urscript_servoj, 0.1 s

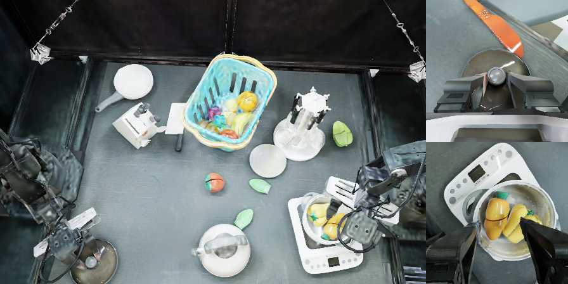R joints 9 -31 57 19 52 -67, -83 -269 110, -28 18 -94, 41 91 5, 46. L joints -49 -12 81 -2 -26 0, -189 304 25, -54 -46 -70, -66 75 2, 25. Camera -301 15 917, 44 2 -90, 5 -100 1
servoj([0.1600, -0.5448, 0.9901, 0.3300, 0.8991, -1.1640]) # right
rq_move(74) # right
servoj([-0.8576, -0.2014, 1.4168, -0.0266, -0.4591, 0.0045]) # left
rq_move(157) # left

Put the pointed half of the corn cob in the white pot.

servoj([-0.0025, -0.5171, 0.7773, 0.2810, 1.1192, -1.0607]) # right
rq_move(66) # right
servoj([-0.8492, -0.1999, 1.4169, -0.0249, -0.4555, 0.0096]) # left
rq_move(180) # left
